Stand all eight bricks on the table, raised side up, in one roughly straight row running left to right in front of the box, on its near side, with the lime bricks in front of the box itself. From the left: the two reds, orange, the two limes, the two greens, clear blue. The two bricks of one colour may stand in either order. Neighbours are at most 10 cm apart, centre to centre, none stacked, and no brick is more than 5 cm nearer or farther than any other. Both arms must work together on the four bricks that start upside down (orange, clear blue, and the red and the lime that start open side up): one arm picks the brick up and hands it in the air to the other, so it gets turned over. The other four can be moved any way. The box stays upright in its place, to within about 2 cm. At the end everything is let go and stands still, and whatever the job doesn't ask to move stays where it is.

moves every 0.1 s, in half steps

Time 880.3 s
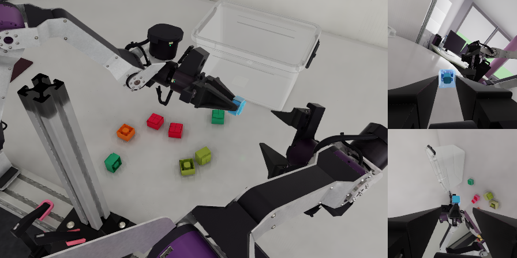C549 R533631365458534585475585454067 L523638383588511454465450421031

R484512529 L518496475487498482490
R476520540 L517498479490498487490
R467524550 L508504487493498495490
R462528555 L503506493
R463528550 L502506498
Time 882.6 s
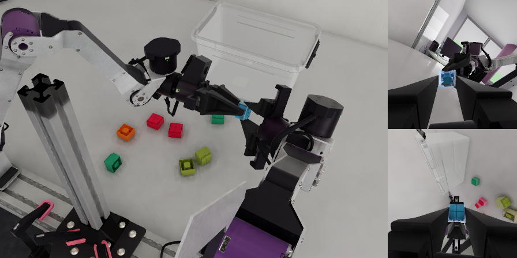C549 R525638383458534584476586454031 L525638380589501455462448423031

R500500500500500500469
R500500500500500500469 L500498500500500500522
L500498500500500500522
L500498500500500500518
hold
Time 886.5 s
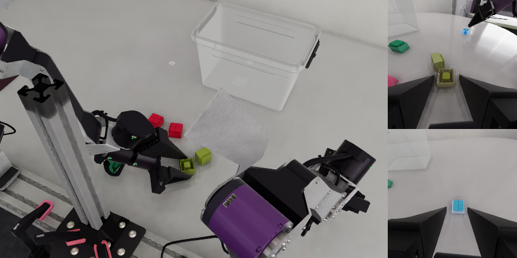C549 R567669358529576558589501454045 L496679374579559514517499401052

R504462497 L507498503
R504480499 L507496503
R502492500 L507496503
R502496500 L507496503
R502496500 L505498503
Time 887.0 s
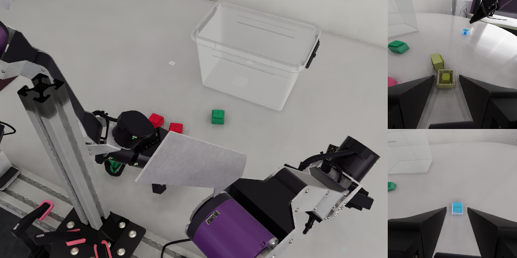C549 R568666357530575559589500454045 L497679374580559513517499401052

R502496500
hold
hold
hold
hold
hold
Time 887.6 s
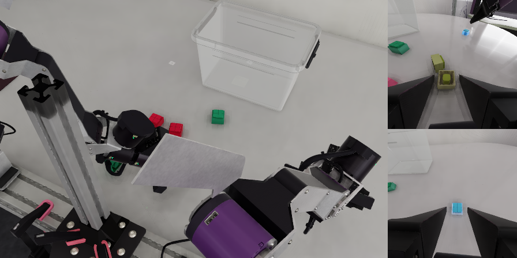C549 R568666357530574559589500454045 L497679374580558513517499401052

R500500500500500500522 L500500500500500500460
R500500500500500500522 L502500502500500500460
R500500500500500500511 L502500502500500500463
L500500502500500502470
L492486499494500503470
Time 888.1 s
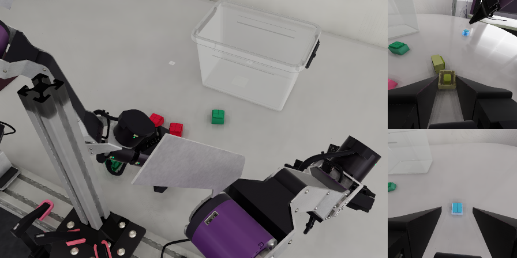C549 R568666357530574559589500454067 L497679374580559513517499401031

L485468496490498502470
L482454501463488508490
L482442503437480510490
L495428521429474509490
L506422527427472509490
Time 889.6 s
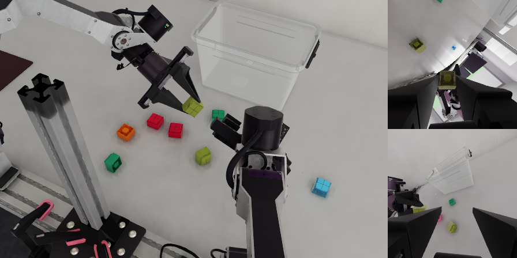C549 R523644374503550586581549468067 L500642390572537441565433537031

R378456545528488524500 L513480530453484511490
R375460556528486526500 L512486522471490507490
R405490563520488521500 L506490511486496502490
R436514567512492514500 L503498506
R469530560503498508500
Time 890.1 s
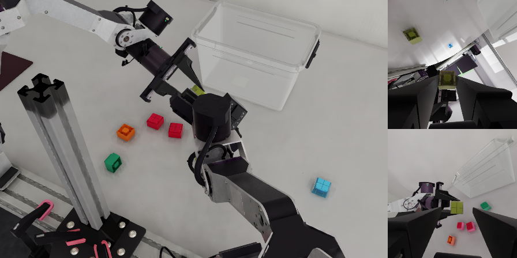C549 R502637388490529595572568487067 L502640394574528439564444552031

R483534549
R491526536
R496516527
R498510514
R499506506
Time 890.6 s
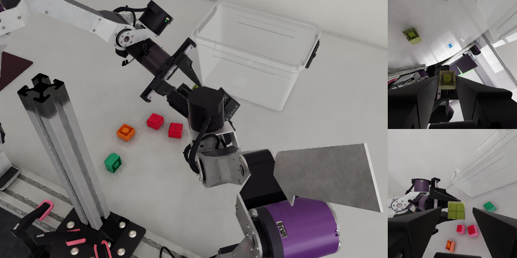C549 R501641395490531595572568486067 L502640394574528439564444552031

hold
hold
hold
R500498502500500500460
R501494504500500500460
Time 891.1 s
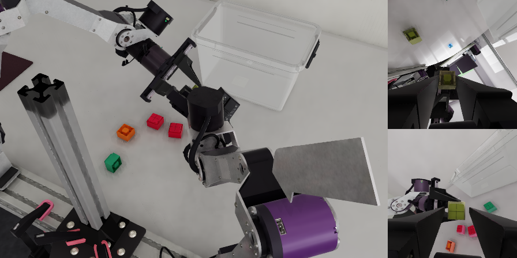C549 R501640395490530595572568486043 L502640394574528439564444552031

R500496502500500500460
R500498500500500500466
R500498500500500500469
R500498500500500500469
R500498500500500500469 L500500498500500500522
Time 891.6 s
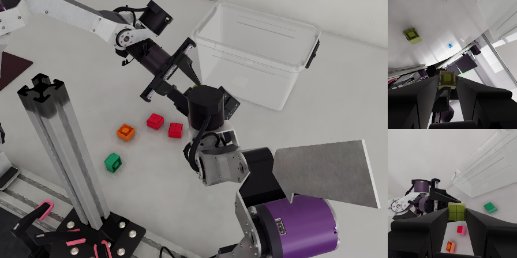C549 R501640395490530595572568486031 L502640394574528439564444552033

L500500498500500500522
L500500498500500500518
hold
hold
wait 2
R502496488498500500490 L485496510
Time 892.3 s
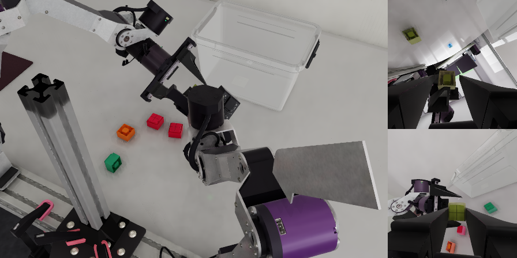C549 R501640395490531594572568485031 L502640394574528439564444552052

R502494475496500499490 L471490523
R521506464483498493490 L462490530507502505500
R538526458468496487490 L464488530513506506500
R558542467457498482490 L456494515524512512500
R565548478453498481490 L444510505533516519500
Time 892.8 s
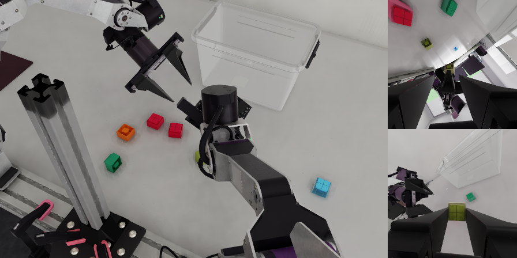C549 R508648386491557582579554471031 L492641397566542438572442538052

R571556485448500480490 L435524486541522526500
R571568487444500478490 L431528474548526525500
R567576490444498478490 L431530462550530525500
R563580490442498481490 L429536448549532527500
R551584492442500481490 L431538444549532527500
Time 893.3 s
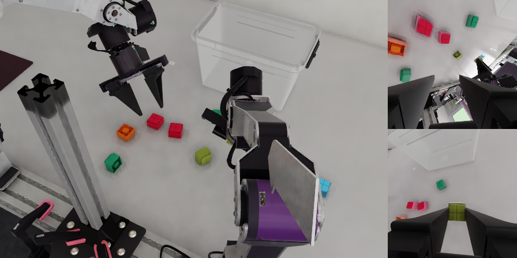C549 R524664382503588547587520456031 L474652391538580453589455496052

R544586495446498480490 L429538444549532527500
R524576500459496486490 L431538446549534527500
R514566502472500490490 L431540448551534527500
R507546503485498494490 L437538449546532523500
R502532502493498497490 L442534450540530522500
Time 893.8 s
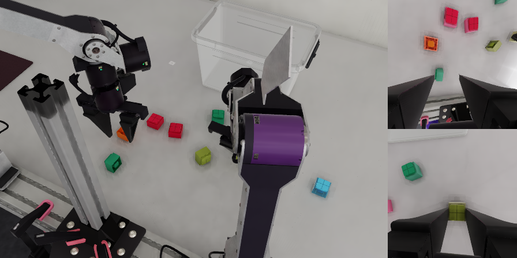C549 R529678382512597523589500454031 L457663381507599487591488460052

R500516502 L454526463529522516500
R500508502 L465520469520518511500
R500504502 L481510485511510506500
L493504491
hold
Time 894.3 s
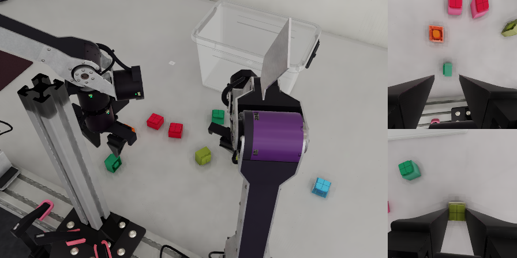C549 R529679382512597523589500454031 L452666376499600499587500450052

hold
hold
hold
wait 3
R500500500500500500516 L502514500
R500500500500500500516 L502530502
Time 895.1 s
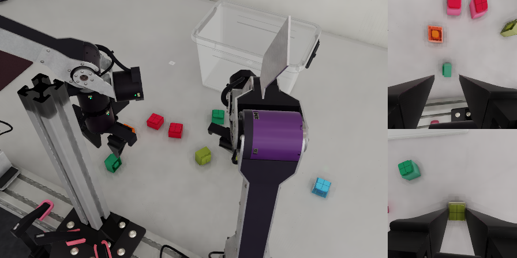C549 R529680382512597523589500454039 L452667376501600500587499450052

R497478496502498502513 L500552502500502500500
R497456494502494502500 L496568503
R485446494516468501500 L492560501499504506500
R473446496533446503500 L492546501499502506500
R459458486537440504500 L496526501
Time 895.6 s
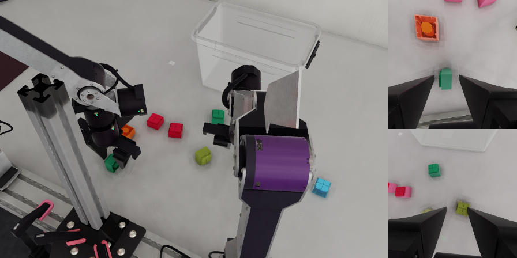C549 R524671382502592538598505483046 L453678377502600500586498449052

R454470479537438504500 L494512501
R450480477537438504500 L496504501
R450484477537438504500
R454492479533442503500
R459494482529450504500
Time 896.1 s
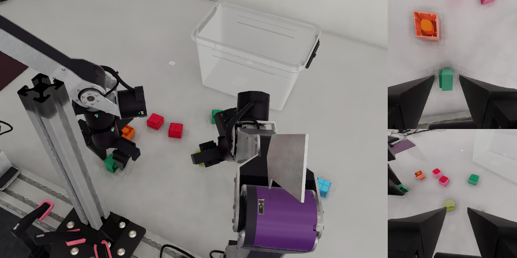C549 R511667378471576558591503542046 L453679376501600500586499449052

R469498485521464503500
R478500489515476504500
R491500493507488503500
R499500496
hold
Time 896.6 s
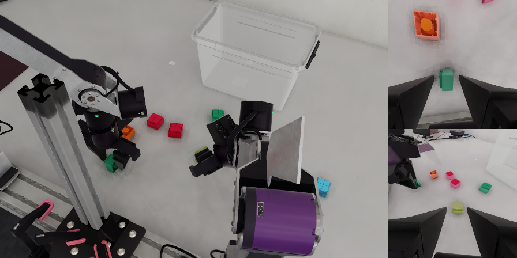C549 R507666377460570559583499556046 L453679376501600500586499449052

hold
R499514504500502500506
R496530511500502500506
R490554512
R486570512494500503500
R487562508492500503500
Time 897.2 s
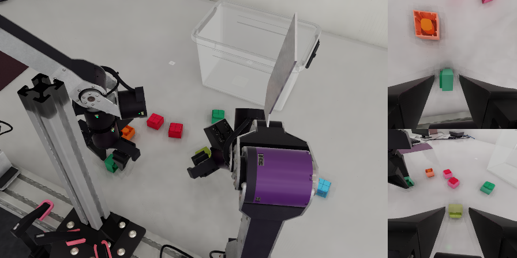C549 R506674381460569561583498556051 L453679376501600500586499449052

R490550502492502501500
R494528499
R495512497
R499504496
hold
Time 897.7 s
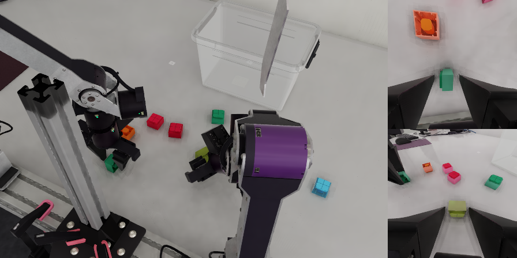C549 R505679382461570560583499556051 L453679376501600500586499449052

hold
R500502498498500500460 L500500500500500500460
R500502498498500500460 L500500500500500500460
R500500500500500500463 L500500500500502500463
R500500500500500500469 L500500500500500500480
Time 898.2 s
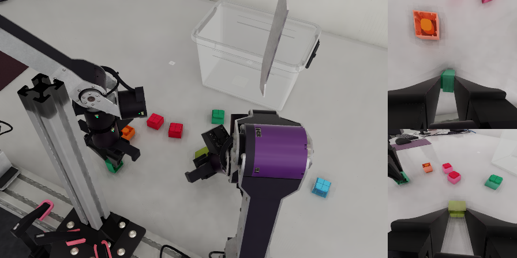C549 R505679382461570560583499555031 L453679376501600500586499448020

R500500500500500500469 L500500500500500500481
R500500500500500500469 L500500500500500500481
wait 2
R503486495496504503490 L500480500502510498490
R507474491495506505490 L502460502503520493490
R509466491479528520490 L515444504508544485490
R512460496465552534490 L529438506512566474490
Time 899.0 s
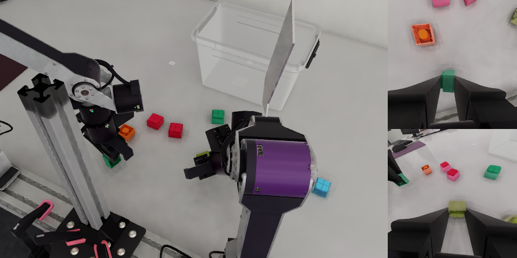C549 R505677377461575554590517541031 L453674377505600502570498429020

R515456504461558536490 L541440504518574471490
R517456507461558538490 L549446504520578473490
R522462511459560539490 L559456505523580476490
R525466514459560539490 L566460508527578478490
R528474522458560541490 L570466507529576481490
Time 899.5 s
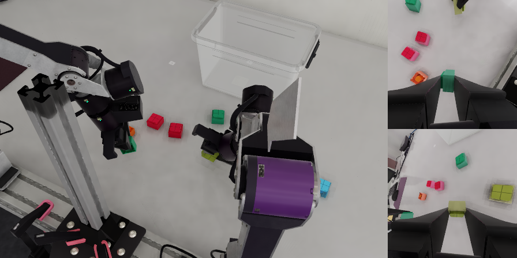C549 R509669378461581544581553475031 L464664380528596509504509400020

R530482526456560541490 L570470507532576483490
R530494526454560542490 L572474507536576484490
R528500526454560542490 L570478507541572488490
R526508526454560542490 L570480505545570489490
R522514527454560542490 L572480505547570491490
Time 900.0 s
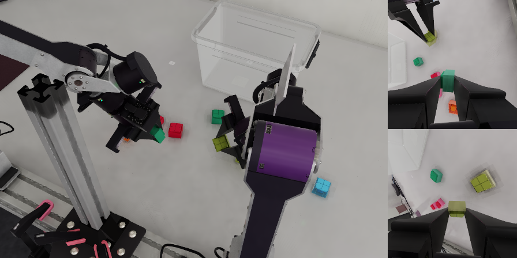C549 R515668384451580534529551419031 L481658383547586517443545431020

R518522524452560542490 L570480505549566490490
R514526522452560542490 L568480506551562490490
R505530517454560542490 L561482505549554492490
R500532514456558541490 L555484504547548491490
R498532510465546534490 L545486501535536492490
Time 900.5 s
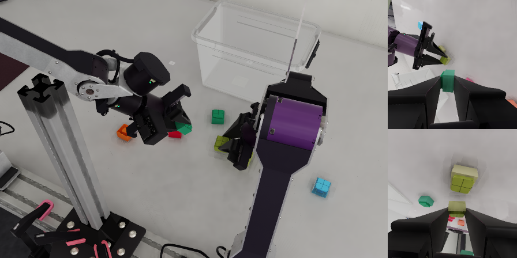C549 R515674388439574530466511407031 L496653386564573525426567492020

R495532509472536527490 L535490501523522494490
R495528507486518514490 L518496499512510498490
R494524503 L510496496
R496514503 L505496495
R498506500 L506494497
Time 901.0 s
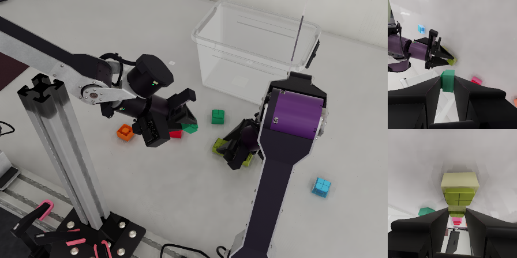C549 R515678390437571532455500411031 L498653386566571526427568502020

L506494497
L506494497
L504496497
hold
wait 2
R498500500500500500516
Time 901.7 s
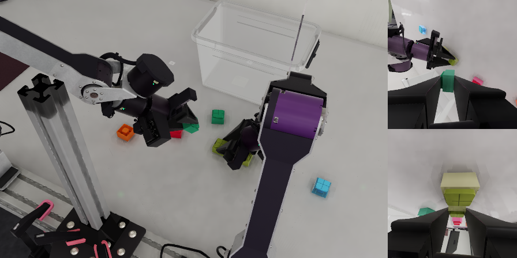C549 R515678390437571532455500411032 L499653386566570526427568502020

R498500500500500500516
R500500500500500500513
hold
hold
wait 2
R507478495
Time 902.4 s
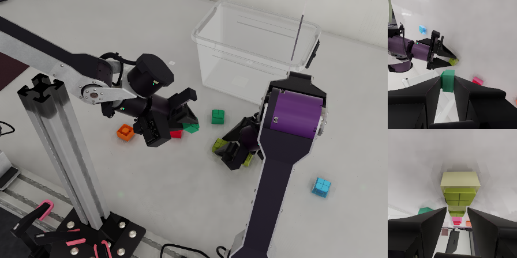C549 R514678390437571531455499411045 L499653386566570526427568502020

R515458492500496500500
R513424490510478498500
R511402494520462497500
R493380497524452496500
R477370495524446496500
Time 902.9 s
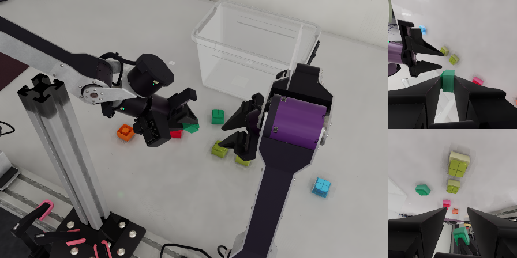C549 R514660384430569517484507402045 L499653386566570526427568502020

R445396498526442496500
R419426500526442496500
R425478500514462498500
R443516501504484499500
R465526499
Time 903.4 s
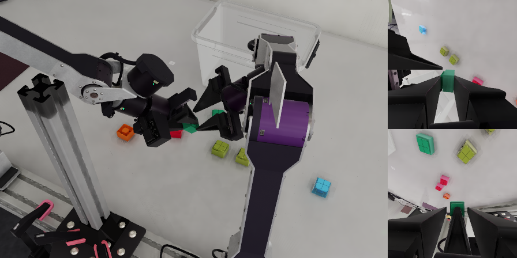C549 R499650385428569504515522404045 L499653386566570526427568502020

R477522497
R488510500
R496504499
hold
hold
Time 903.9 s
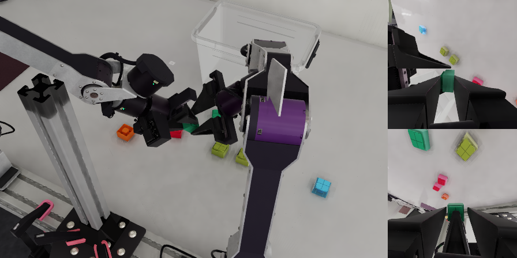C549 R497652384427569503516521403045 L499652386566570526427568502020

hold
hold
R498500502502500500460
R498500500502500500460
R500500498500500500469
R500500498498500500469
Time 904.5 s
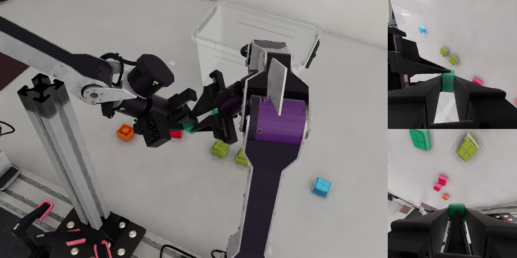C549 R497652385427569503516522404031 L499653386566570526427568503020

R500500498498500500469
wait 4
L500500502500500500533
L500500502500500500533
L500500500500500500525
L500500500500500500506
hold
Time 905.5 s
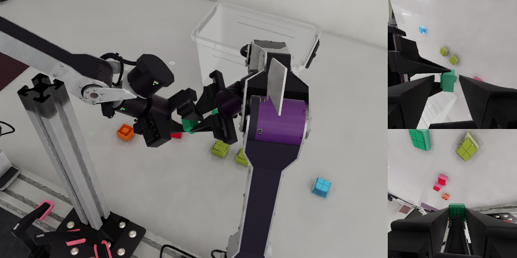C549 R497652384427569503516521404031 L499653386566570526427568503052

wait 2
R520490499503496493490 L485484492
R540480496504490489490 L470468487496500501500
R576496494512476474490 L438470493469490499500
R604518490518462461490 L413480503443480499500
R613538486517458455490 L398512534432474503500
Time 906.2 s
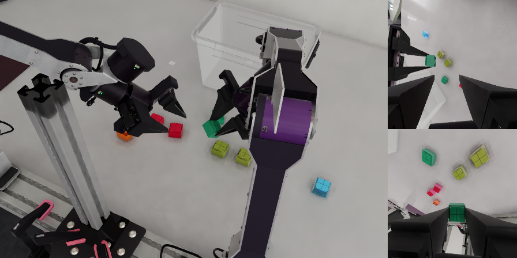C549 R512654381445583495543523413031 L488649383565575510428566479052

R611548483517456453490 L404528549429472501500
R608554479519456453490 L404546558430470503500
R606558481519456453490 L406554557428468505500
R592568478517458455490 L407556555426468507500
R578576482518458457490 L409558555424468508500
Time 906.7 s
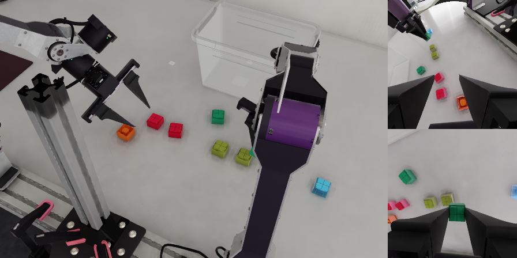C549 R538668377487599496582508443031 L468657394567570477438537431052

R546570483511470468490 L415558552428470507500
R520562487507482481490 L422554547433472509500
R507542495505490491490 L442542533451480508500
R501530496 L462530526466484505500
R502516500 L480516513482492501500
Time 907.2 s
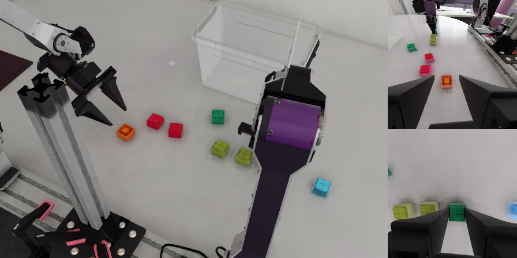C549 R542679375499600501588501453031 L454666402570560460449502414052

R502508498 L491508505492496501500
R502506498
R502506498
R502506500
R502506498
R502506498
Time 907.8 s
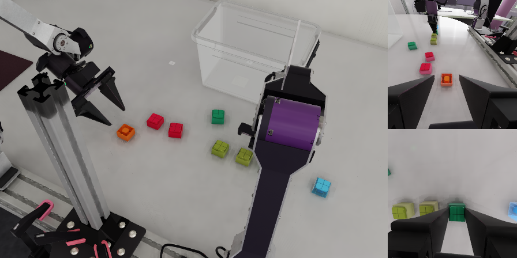C549 R542679375499600501588501453031 L453667402570559460450501414052

R502506498
R502506498
R502506498500498498516 L506512497
R502506498500498498516 L513526494
R500486498498500500513 L520546487500504500500
R498458502500498500500 L523560476498506500500
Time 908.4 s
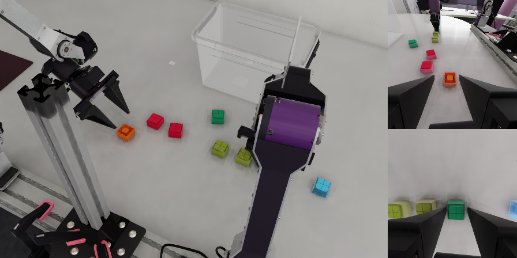C549 R542679374500600498589500454045 L456672403571559461451502413052

R481438531510490496500 L518554475
R463422564519482495500 L511542478
R440440592521476495500 L506524485
R428462606521474495500 L502510490
R420480610521472495500 L501504492
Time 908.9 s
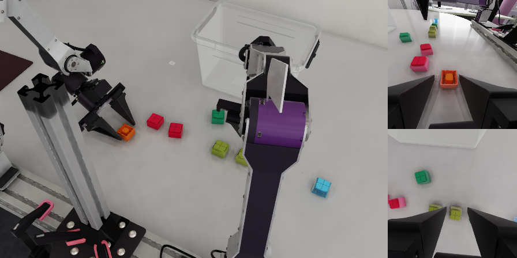C549 R530668390502599511596501470046 L458679401570559460450500413052

R420490608519472495500 L501502494
R428492598517476495500 L501502494
R435492589517480495500 L501502492
R454492566514486496500 L501500494
R465492548508490499500
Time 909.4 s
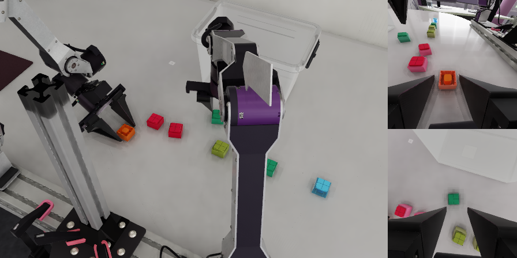C549 R516667410503597524599500486046 L458679400570559459449500414052

R484494527504494499500
R494494513
R499494506
R499492504
R499492504
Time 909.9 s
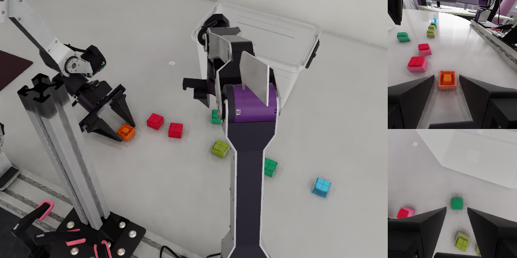C549 R514667412503597525599500488046 L458679400570559459449500414052

R499492504
R499494504
R500496500
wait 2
R500516502500500500506
R501532504500498500506
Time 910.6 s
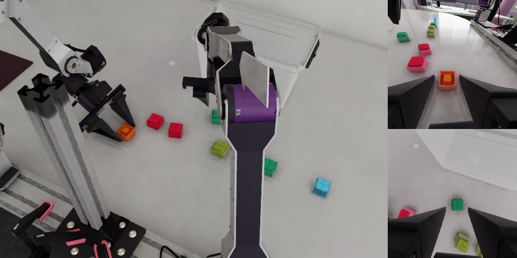C549 R514667413503596526599500489049 L458679400570559459449500414052

R501552508
R503570506498496500500
R504564501
R504550501
R504526501
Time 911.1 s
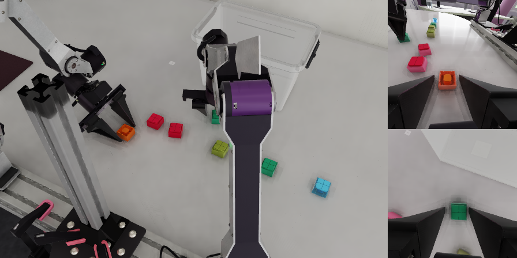C549 R514679415502596526600500492051 L458679400570559459449500414052

R504512501
R504504501
R504504501
R504504501
R504504501
R502504500
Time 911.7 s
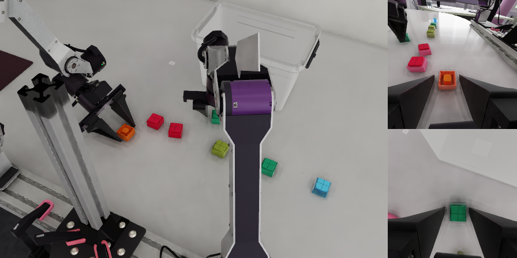C549 R514679415502596526600500491051 L458679399570559459449500414052

hold
hold
hold
hold
R500500500500500500460 L500500500500500500460
R500500500500500500460 L500500500500500500460
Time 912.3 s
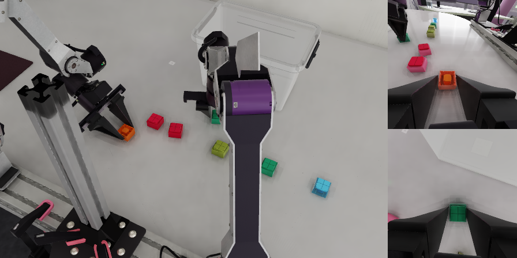C549 R514680415502596526600500491034 L458679399570559459449500414034

R500500500500500500463 L500500500500500500463
R500500500500500500469 L500500500500500500470
R500500500500500500469 L500500500500500500471
R500500500500500500469 L500500500500500500471
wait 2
R501476496 L493484505495496505490
R503454491500502500490 L485468508489492508490
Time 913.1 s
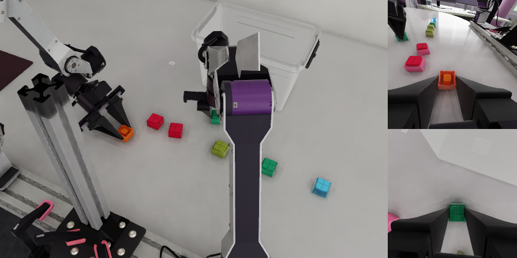C549 R514679414502597525600500491031 L457678398568559457450495414030

R527430463500510500490 L490454516469476525490
R551418437504518499490 L495446521454460540490
R577438411504522499490 L509444519448456545490
R589468395502524500490 L520444513446456545490
R596490388500524498490 L531450507446458545490
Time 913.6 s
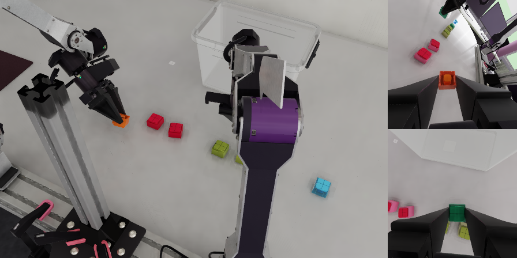C549 R530668396506597525597500476031 L457666400562562451496441420030

R596496390500522498490 L538454500444458545490
R596496392502524500490 L542460497443460547490
R596498392502524500490 L544464497442460545490
R585518406502522500490 L546468495442458545490
R575540422502522500490 L545470493440458546490
